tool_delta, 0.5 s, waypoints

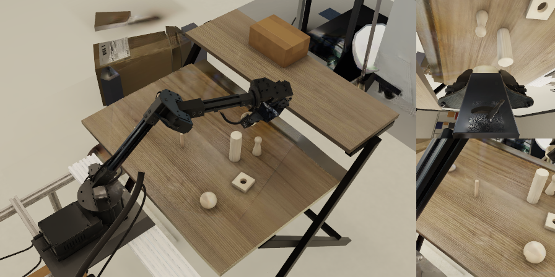R 103 859 860, -43 84 32, -55 3 -83, 41. Camera 993, 0 74 67, 100 0 0

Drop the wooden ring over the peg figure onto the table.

R549490527503474513459
